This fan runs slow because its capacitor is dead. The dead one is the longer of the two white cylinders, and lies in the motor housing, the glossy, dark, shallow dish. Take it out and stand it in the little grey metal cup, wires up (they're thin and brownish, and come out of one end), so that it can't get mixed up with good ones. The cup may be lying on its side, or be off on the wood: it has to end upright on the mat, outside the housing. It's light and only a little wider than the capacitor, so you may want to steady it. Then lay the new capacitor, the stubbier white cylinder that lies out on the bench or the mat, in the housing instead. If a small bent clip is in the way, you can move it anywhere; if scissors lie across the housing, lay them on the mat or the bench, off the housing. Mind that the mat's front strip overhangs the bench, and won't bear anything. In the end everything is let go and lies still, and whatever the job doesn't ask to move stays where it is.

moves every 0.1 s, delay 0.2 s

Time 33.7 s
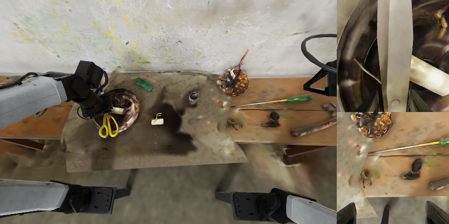C561 R590564303502589546600499498067 L430623319488597522593503538031

L500500500500500500504
L501499501
L501500500
L500491495498500500500
L498482490496500501500
L497465488495500501500
L497451488495499501500
L492440483496498500500
L488436475496496500500
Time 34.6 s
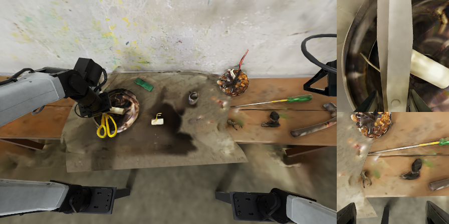C561 R590564303502589546600499498067 L430619318488598518593505537031

L479433463496493499500
L474432455495491499500
L467437456495491498500
L464442459496491497500
L458461475499492497500
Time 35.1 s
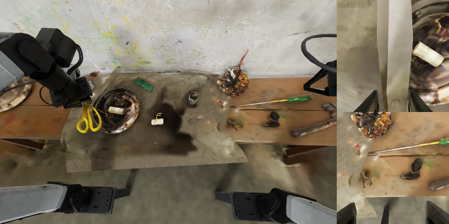C561 R590564303502589546600499498067 L423595314486598517589505544031

L455477490502492497500
L454503509504492497500
L454520525506491498500
L458540538506491498500
L460553542506490498500
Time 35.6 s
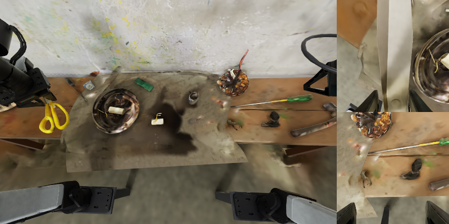C561 R590564303502589546600499498067 L403585309485598516580503560031

L463559542505489498500
L464558542506488498500
L467557541506488499500
L469557538506488499500
L475554531505490499500
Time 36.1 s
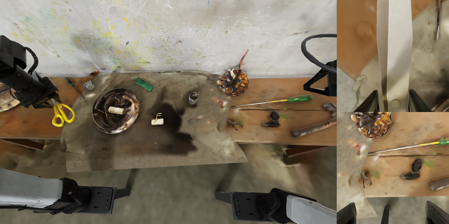C561 R590564303502589546600499498067 L386609322485598511570503571031

L479553525505491499500
L488538513503494498500
L497525505502497498500
L501511501502498498500
L503505500
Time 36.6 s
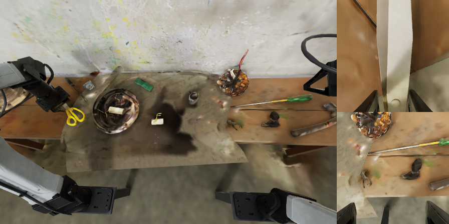C561 R590564303502589546600499498067 L378631329485598509563503578031

L503504499501499498500
L504503498
L503502498
L503502498
L503502499
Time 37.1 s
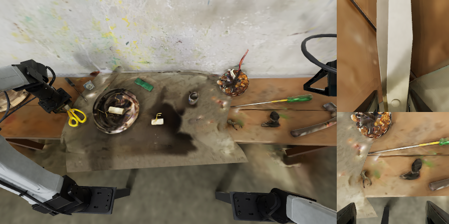C561 R590564303502589546600499498067 L378633330485598509563502578031

L503501499
L504502498
L503502498
L502501498
hold
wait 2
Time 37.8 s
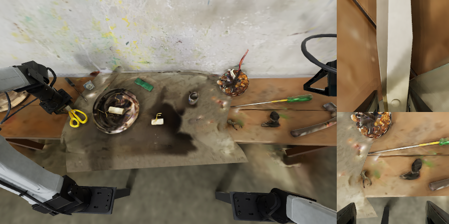C561 R590564303502589546600499498067 L379634329486599509562501578031

hold
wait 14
L500499500500500500526
L500499500500500500526
L500499500500500500517
hold
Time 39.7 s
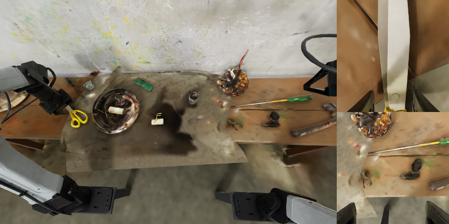C561 R590564303502589546600499498067 L379634329487599509562501578047

hold
hold
L504490497498500499500
L507482493497500499500
L510468490496500498500
L511457489496500499500
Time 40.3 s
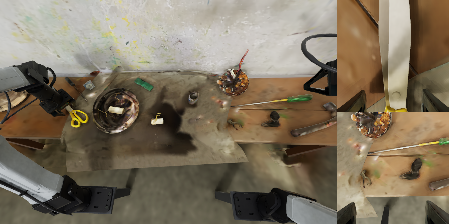C561 R590564303502589546600499498067 L379634328487599508562502578056

L506459498500500500500
L504467504503501501500
L503483505
L503493503
L504497503
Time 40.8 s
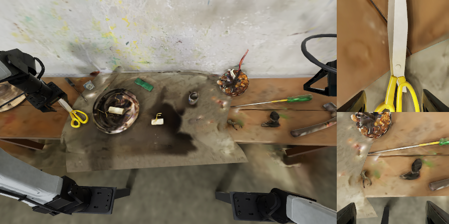C561 R590564303502589546600499498067 L380620327487599509561501579056

L503497504
L503498504
L503497505
L502498504
L502499503
